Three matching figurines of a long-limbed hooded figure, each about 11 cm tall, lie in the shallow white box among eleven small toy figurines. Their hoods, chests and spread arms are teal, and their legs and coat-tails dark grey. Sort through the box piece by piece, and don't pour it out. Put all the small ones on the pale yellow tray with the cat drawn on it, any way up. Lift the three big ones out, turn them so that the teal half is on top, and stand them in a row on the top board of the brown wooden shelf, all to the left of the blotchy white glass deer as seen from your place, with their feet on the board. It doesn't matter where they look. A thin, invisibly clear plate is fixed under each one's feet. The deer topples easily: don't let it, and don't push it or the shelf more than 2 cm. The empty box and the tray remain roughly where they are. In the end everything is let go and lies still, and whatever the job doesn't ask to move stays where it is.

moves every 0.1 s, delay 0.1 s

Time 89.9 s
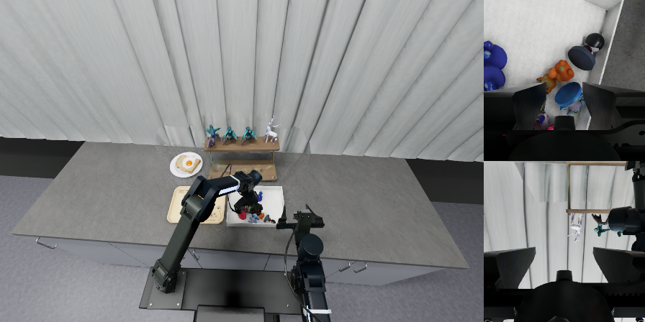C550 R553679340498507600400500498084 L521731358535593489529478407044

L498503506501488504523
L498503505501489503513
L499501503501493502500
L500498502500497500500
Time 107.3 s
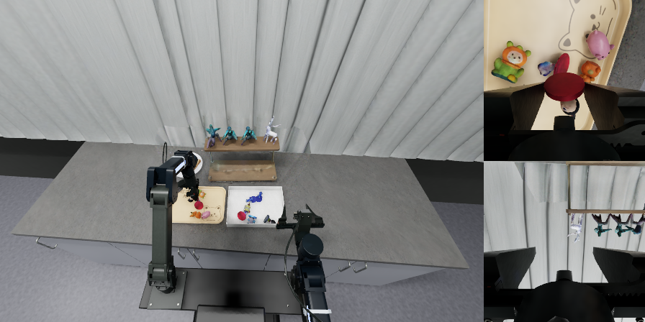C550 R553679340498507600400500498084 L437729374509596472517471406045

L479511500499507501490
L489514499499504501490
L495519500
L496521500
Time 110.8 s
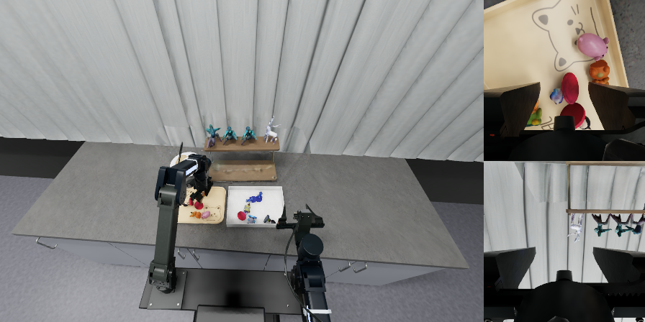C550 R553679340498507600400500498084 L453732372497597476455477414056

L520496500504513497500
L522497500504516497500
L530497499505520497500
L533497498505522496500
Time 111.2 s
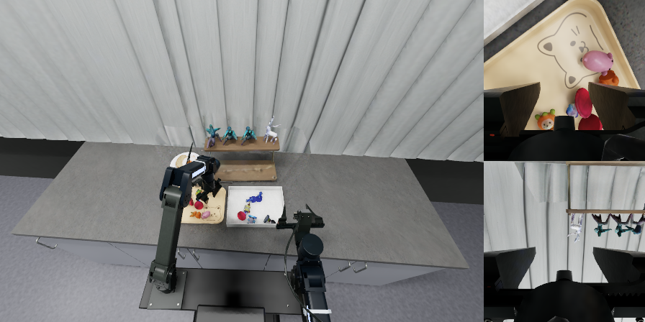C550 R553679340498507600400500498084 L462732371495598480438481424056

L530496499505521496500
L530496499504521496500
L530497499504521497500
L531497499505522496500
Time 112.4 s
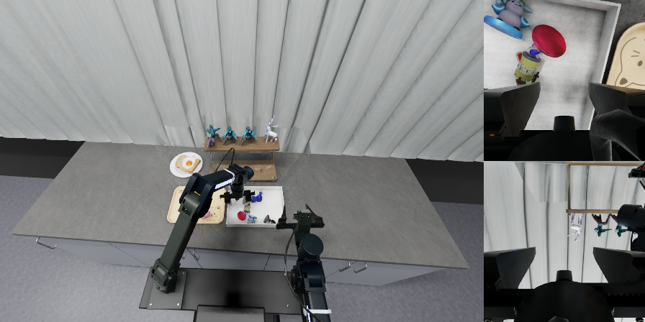C550 R553679340498507600400500498084 L495733366497600495400496491056

L518502501503512497500
L518502501503513497500
L515501501502509498500
L512501502502507498496
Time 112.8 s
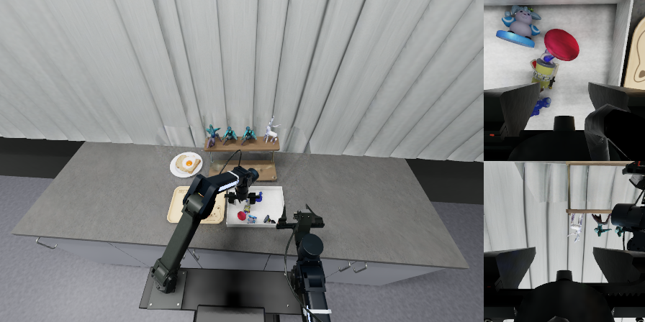C550 R553679340498507600400500498084 L500734366498600497400498505056

L510501502502507498500
L512501501502507497500
L512501501502507497500
L512501502502507497500
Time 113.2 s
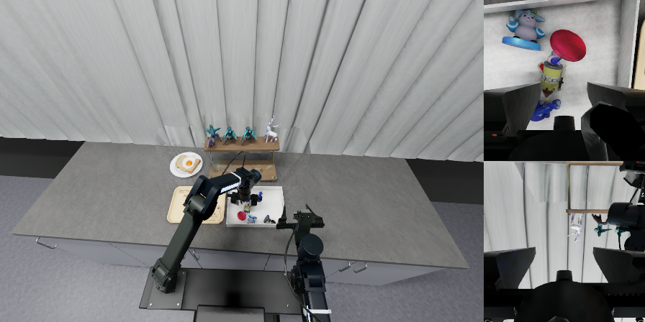C550 R553679340498507600400500498084 L502735365498600498401499513053

L512501501502507497500
L511500502502505498500
L508499502501503498500
L505499502
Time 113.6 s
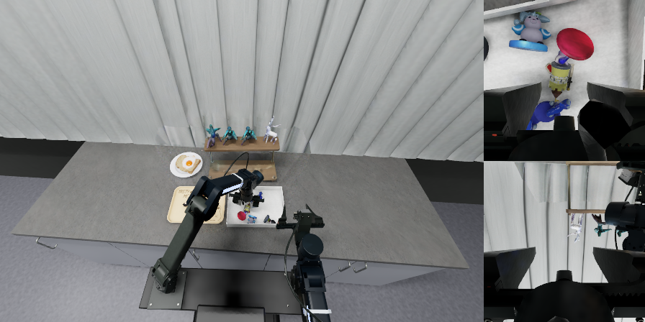C550 R553679340498507600400500498084 L505735365499600500402499519053

L504499502
L503499502
L503499502
L503499502
L503499501
L502499501
hold
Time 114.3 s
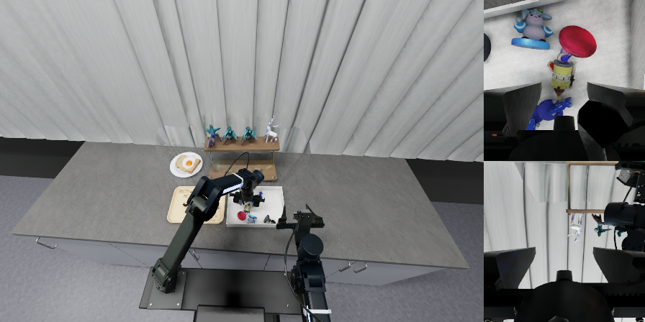C550 R553679340498507600400500498084 L506735366500600500402500520053

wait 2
L500511500
L500522500
L499525499
L500521499
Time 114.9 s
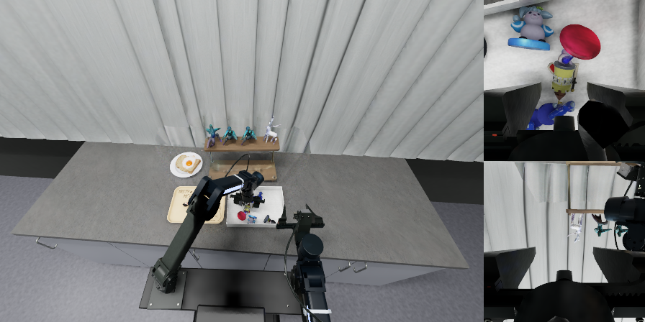C550 R553679340498507600400500498084 L506741366500600500402500520053

L501514500
L500511500
L499506499500500500460
L499503499500500500460
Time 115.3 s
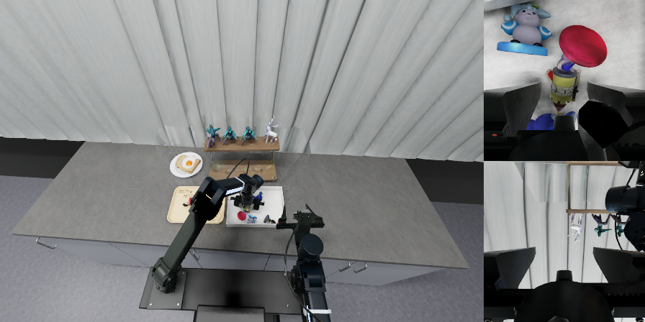C550 R553679340498507600400500498084 L506745366501600500402501520040

L499501499500500500460
L499501499500500501468
L499501499500500501468
L499500499500500501468
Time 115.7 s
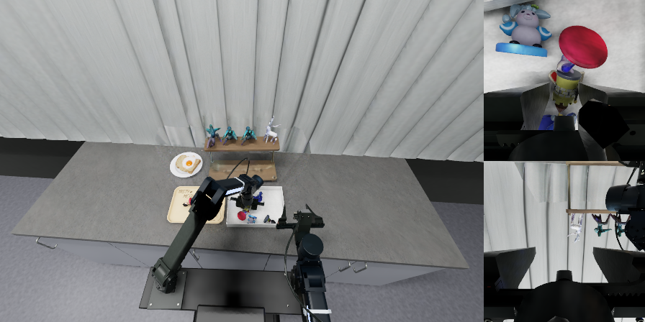C550 R553679340498507600400500498084 L506745366501600500402501520033

L498490499
L498479500
L494466501
L491458504
L493471504
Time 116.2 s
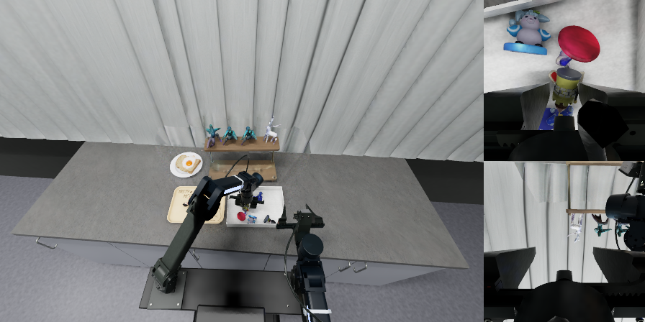C550 R553679340498507600400500498084 L505736365501600500402501520033

L496488503
L498497500
L499498500
L500498500
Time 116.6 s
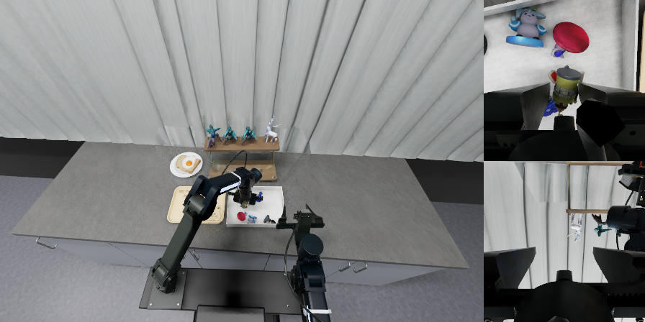C550 R553679340498507600400500498084 L503733366500600500402500520033

L500498500
L500498500
L500498501
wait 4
L486499505501495499490
L472500509501490499490
L465501513501488499490
L465501514501487499490
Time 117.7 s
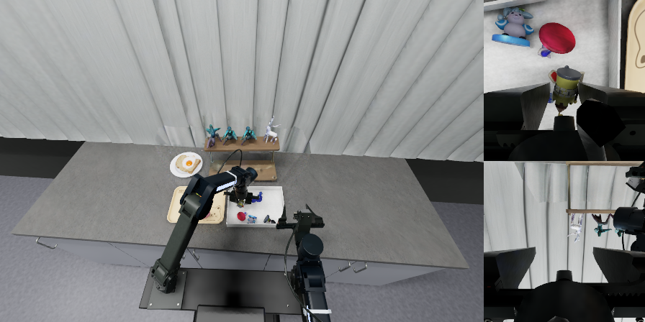C550 R553679340498507600400500498084 L494732369500600501401500511033

L466501512502487498490
L466501512502487498490
L466501513502487498490
L466501512501488498490
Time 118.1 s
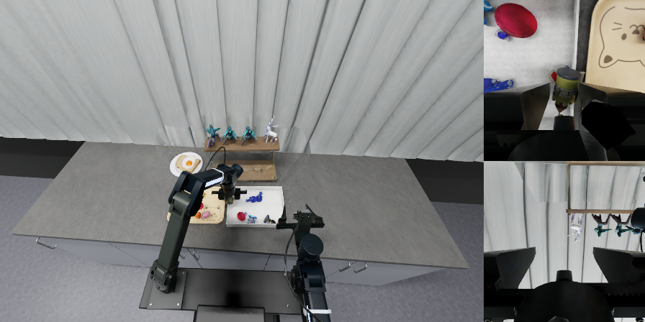C550 R553679340498507600400500498084 L480732373501600503400501495033

L466501511501488498490
L466501511501487498490
L466501512501487498490
L466501512501488498490
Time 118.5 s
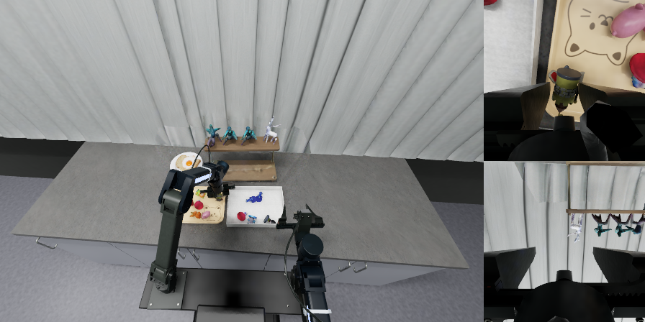C550 R553679340498507600400500498084 L466732377501600505402502479033

L465501511501488498490
L466501511501487498490
L466502511501487498490
L466501511501487498490
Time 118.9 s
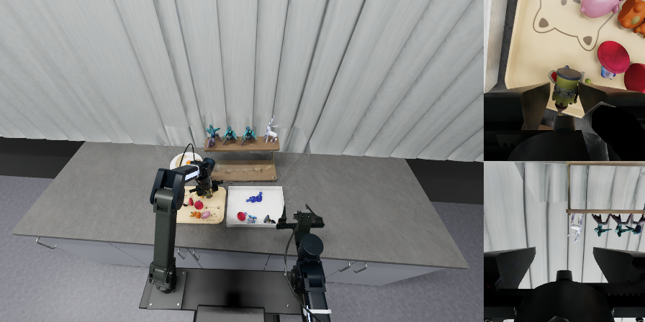C550 R553679340498507600400500498084 L452733381501600506407503464033

L466501511502488498490
L466502512502488498490
L467505512502487498490
L468508512501486498490
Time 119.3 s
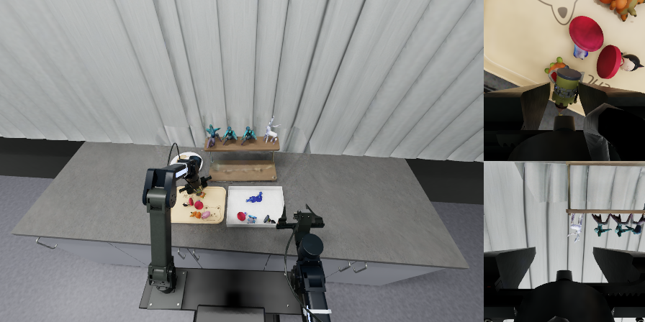C550 R553679340498507600400500498084 L438732386501600510414506449033

L473510509500488498490
L484508505500492499490
L492512503500496499490
L496517503
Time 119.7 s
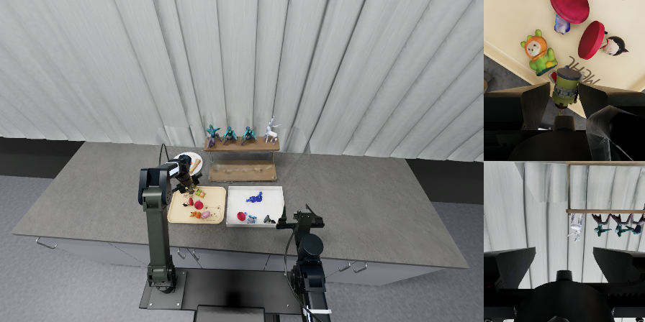C550 R553679340498507600400500498084 L430735388500600510420506440033

L496518502
L496515502500498499490
L497512502
L498511501
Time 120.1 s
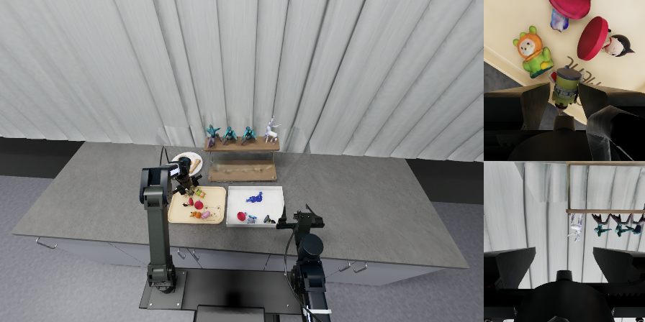C550 R553679340498507600400500498084 L428740389500600510421506439033

L498511501
L498511501
L498511501
L499509501
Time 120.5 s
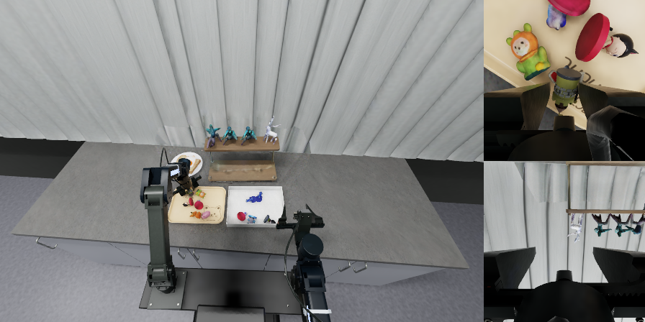C550 R553679340498507600400500498084 L427743389500600510421506439033

L500506500501500499514
L501504500500500499513
L501503499500500499511
L501502499
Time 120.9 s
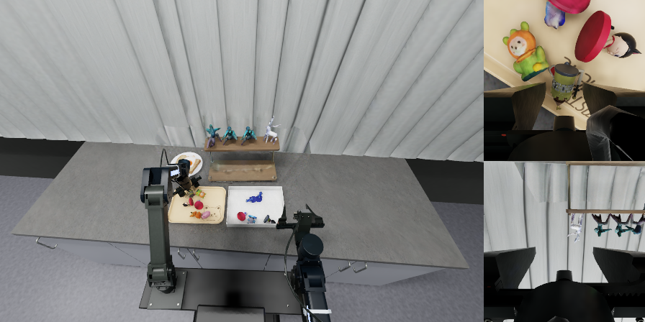C550 R553679340498507600400500498084 L427744389500599510421506439044

L501503499
L501502499
L500502499
hold
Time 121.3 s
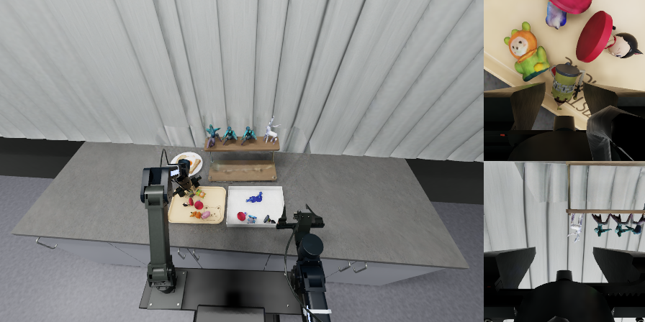C550 R553679340498507600400500498084 L427744389501599510421507439044

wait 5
L504485497
L509469494
L520468490499495499500
L529477487499490499500
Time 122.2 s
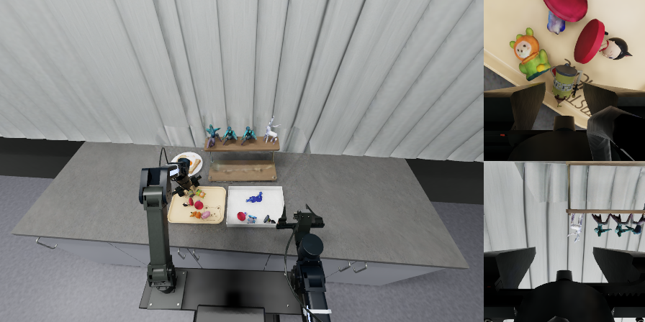C550 R553679340498507600400500498084 L430736388501599511422508438044

L533486481497487499500
L520490488498490500500
L520492491500490500500
L525494487499489500500
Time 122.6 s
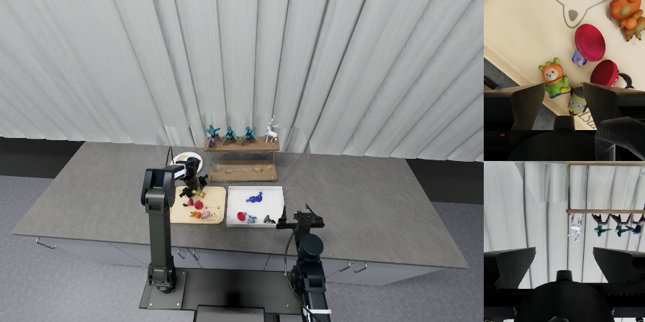C550 R553679340498507600400500498084 L441734382502600507430507429044

L533493485499488500500
L524494490499491500500
L521495489499490501506
L525494487499489501506
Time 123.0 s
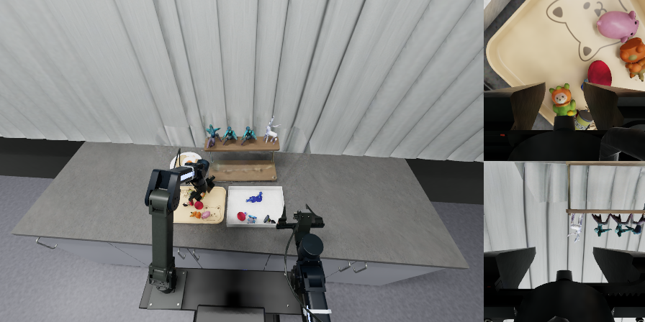C550 R553679340498507600400500498084 L452733378503600506439506421047

L533493484499488500500
L524494488499491500500
L521495488499490500500
L525494486499489500500
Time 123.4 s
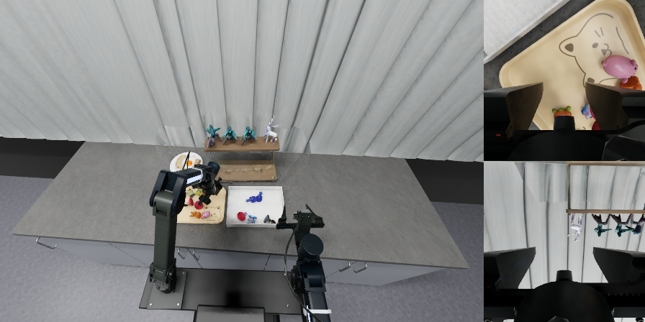C550 R553679340498507600400500498084 L463732373503600504448505415049

L533493484499488500500
L524494488499491500500
L522494489499490500505
L526494488499488500505
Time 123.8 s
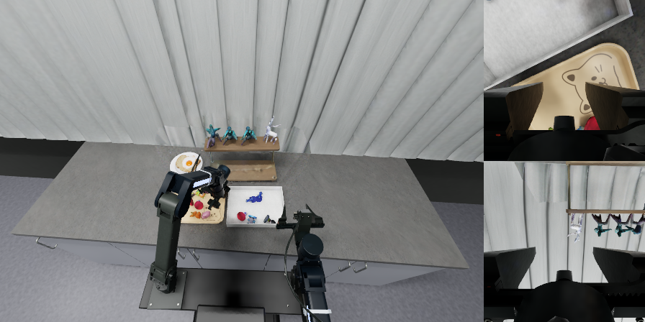C550 R553679340498507600400500498084 L474731368503600503457504410051

L533493484498488500500
L523495488498491500500
L521497487498490500500
L524497486498489501500
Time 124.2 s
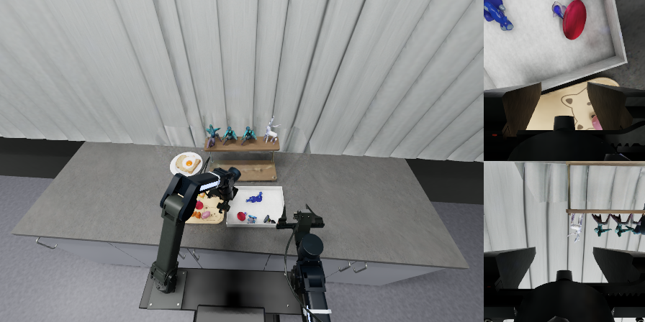C550 R553679340498507600400500498084 L485729363505600502468503405054

L528496485498490501500
L522496487498491501500
L511498492499493501500
L508498494499494501500
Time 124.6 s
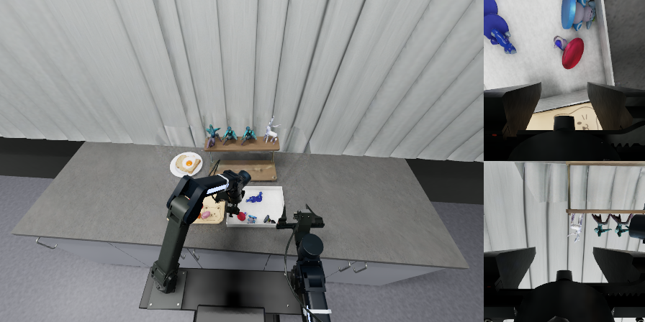C550 R553679340498507600400500498084 L495728359505600501476502403054

L509498494499495500500
L510498493499496500500
L508498494499496501500
L507498495499496501500
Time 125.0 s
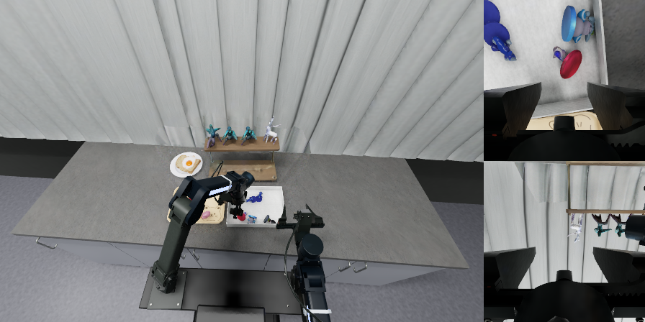C550 R553679340498507600400500498084 L498728357506600500481501402054

L506498495499497501500
L505498495499497501500
L505498495499497501500
L504499496
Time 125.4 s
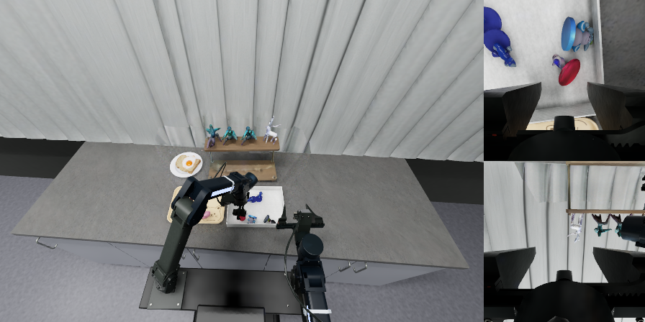C550 R553679340498507600400500498084 L501728356506600500484501401054

L501499497
L499499498
L498499498
L498498498
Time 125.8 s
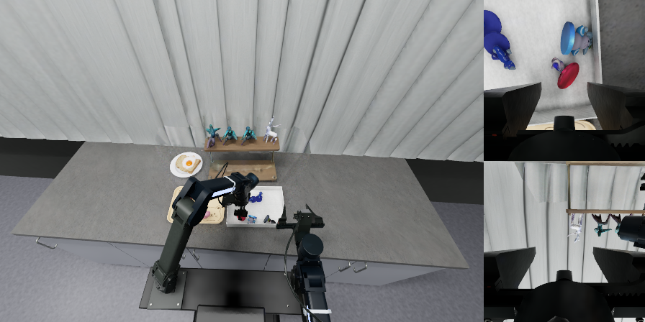C550 R553679340498507600400500498084 L502728356506600500485501401054

L498499498
L499499499
hold
hold
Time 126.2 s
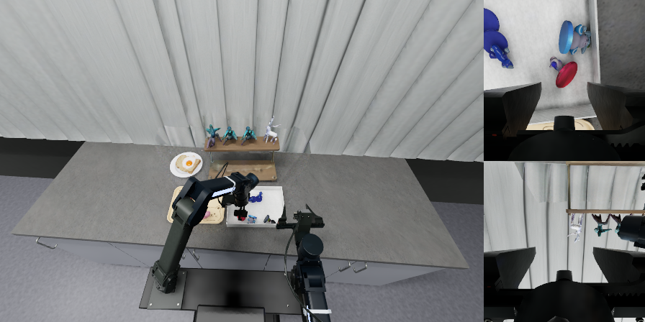C550 R553679340498507600400500498084 L501728355505600499485500401054

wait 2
L500512500
L501524500
L501533500
L502533500501499500500
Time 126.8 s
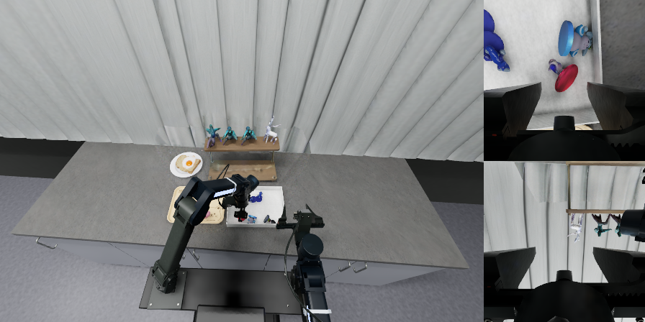C550 R553679340498507600400500498084 L502735355504600499485499401054

L502529501
L502526501
L501520502
L501514501
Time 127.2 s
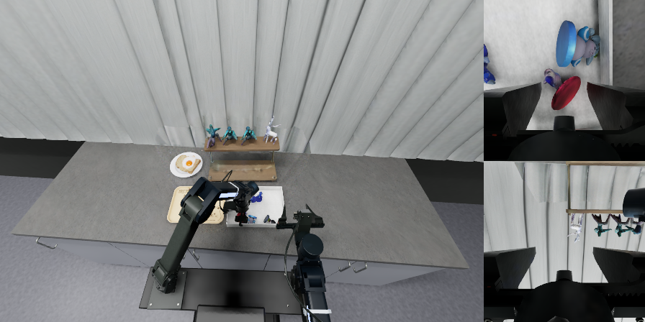C550 R553679340498507600400500498084 L502744355505600500486500401054

L500508501501500500460
L499504500501500500460
L499502500501500500460
L499502500500500500460
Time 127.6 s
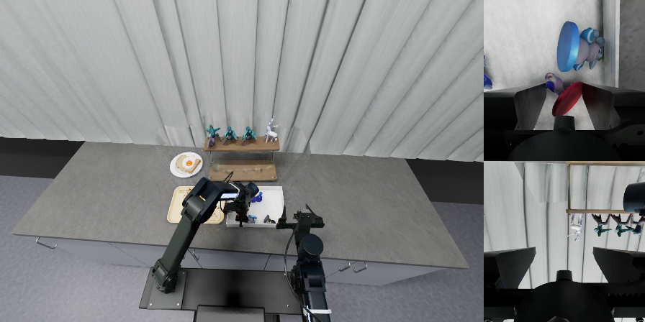C550 R553679340498507600400500498084 L502745355505600501486501401040

L499502500500500500460
L499502500500500500460
L499491500
L498480500
L493467500
L489460501
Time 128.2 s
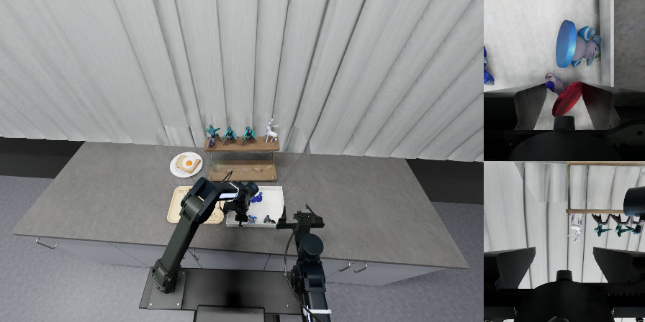C550 R553679340498507600400500498084 L502740355505600501486502401040

L492474499
L495490498
L498499498
L500498499
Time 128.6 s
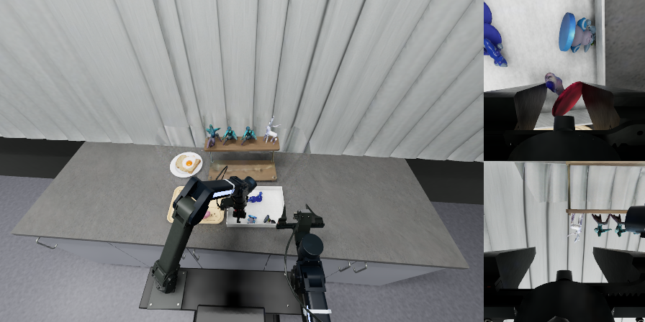C550 R553679340498507600400500498084 L499734355505600501487502401040

L500498499
L500498499
L501498500
L501498500
hold
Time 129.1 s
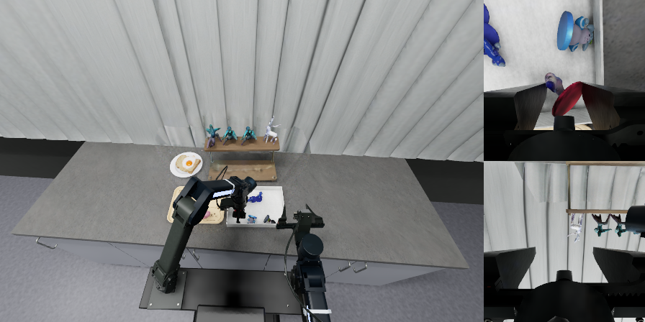C550 R553679340498507600400500498084 L499734355505600500487501401040

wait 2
L486499501500497499490
L470500501500493499490
L462501503500491500490
L463501504500491500490
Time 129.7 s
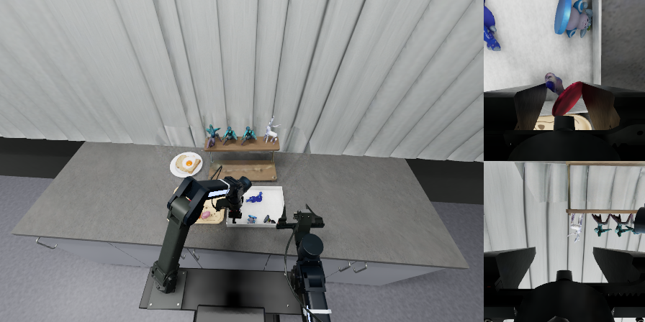C550 R553679340498507600400500498084 L490733355505600500494501400040

L464501503500491499490
L463501503500491499490
L477501502500495499490
L478501502500495499490
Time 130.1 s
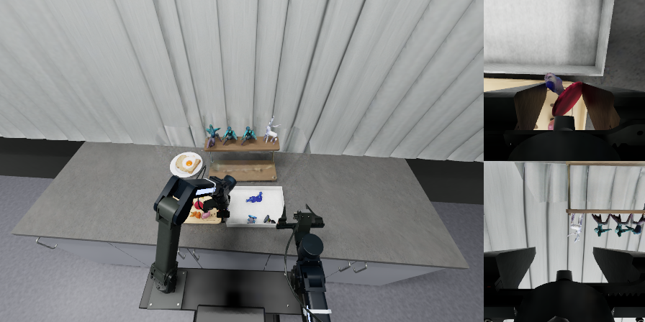C550 R553679340498507600400500498084 L477733356505600500505500400040

L472501501500493499490
L461501503500491499490
L475501502500494499490
L477501501500495499490
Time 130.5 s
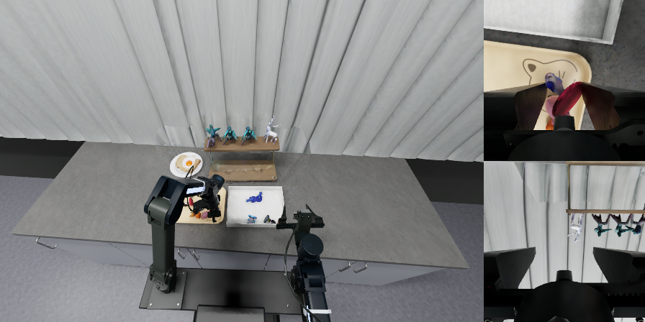C550 R553679340498507600400500498084 L465733356506600501514500401040

L472501501500494499490
L462501502500491500490
L476501502500495500490
L477501501500495499490
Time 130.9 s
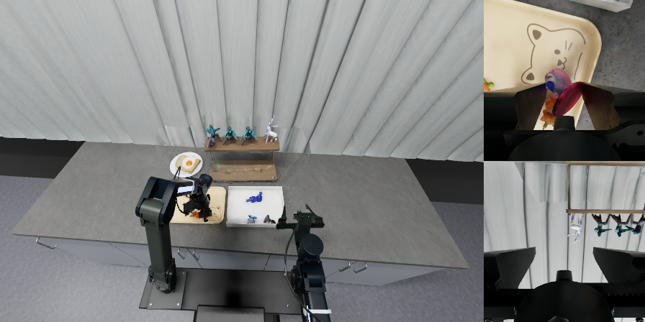C550 R553679340498507600400500498084 L454733356506600501523499403040

L471501501500493499490
L461501501499491500490
L476501501500495500490
L477503500500495499490
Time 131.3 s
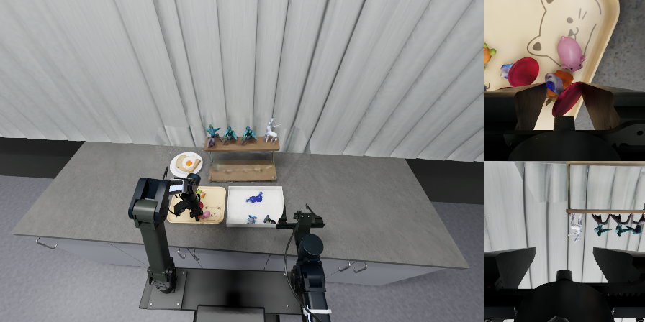C550 R553679340498507600400500498084 L443734357506600501532499405040

L471505500500493499490
L465506501500491500490
L477505500499494500490
L487512499
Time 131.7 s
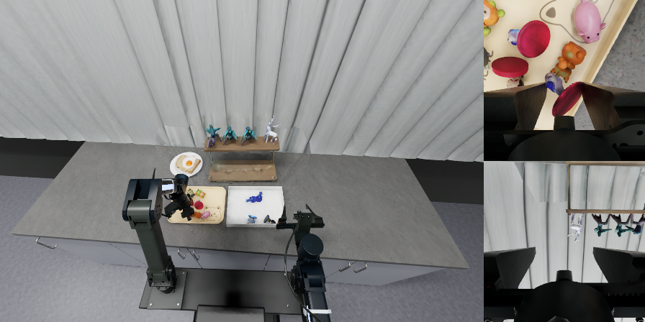C550 R553679340498507600400500498084 L432735357507600501540498409040

L492516500
L493517501500499499490
L495514500
L496512500
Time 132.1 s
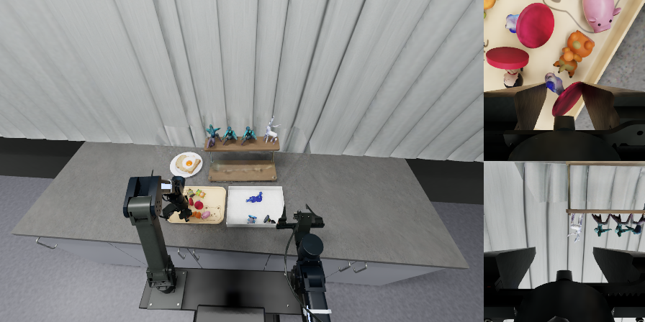C550 R553679340498507600400500498084 L430740357507600501541498409040

L497510499
L496509499500499500490
L496509499
L496510499
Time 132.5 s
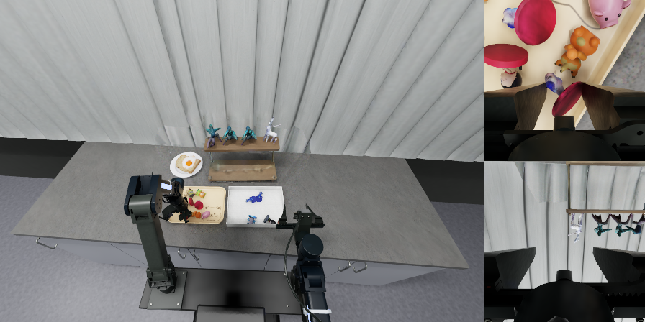C550 R553679340498507600400500498084 L429743357507600501542498409040

L497509499
L498506499500499500514
L499503498500499500513
L499502498500499500511
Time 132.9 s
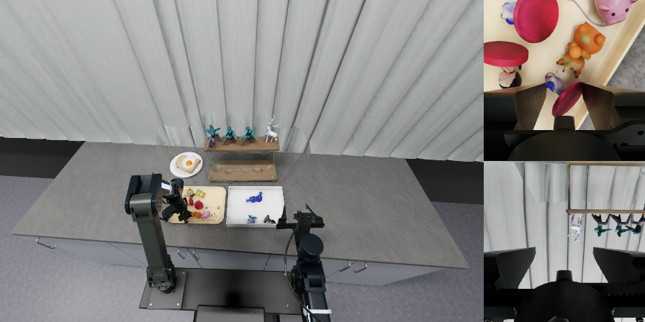C550 R553679340498507600400500498084 L428744357507600501542498409050

L500502498
L500502499
hold
hold
